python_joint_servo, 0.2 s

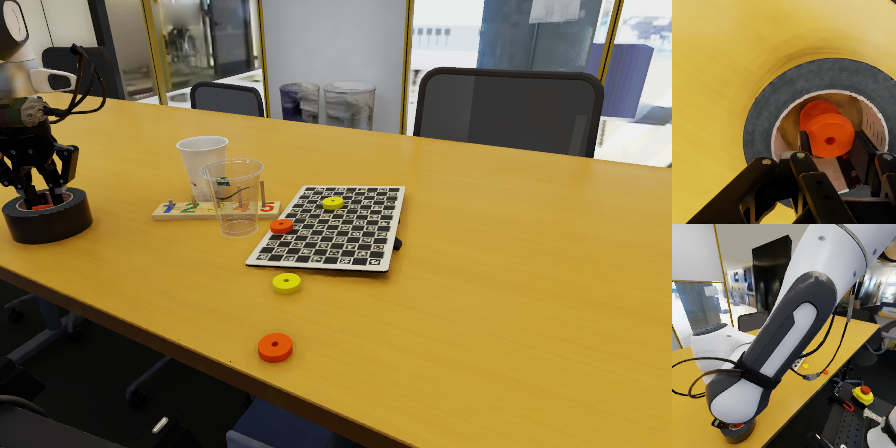R joints 24 16 11 -129 -8 145 16, 440 316 45, 0 -1 -100, -42 91 -1, 35. Camera -6 -369 332, 83 34 -44, 37 -93 -1
arm.servo_j([0.423, 0.287, 0.196, -2.250, -0.138, 2.536, 0.282])
arm.gripper.move(0.035)

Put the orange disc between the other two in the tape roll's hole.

arm.servo_j([0.422, 0.283, 0.196, -2.255, -0.136, 2.536, 0.280])
arm.gripper.move(0.000)
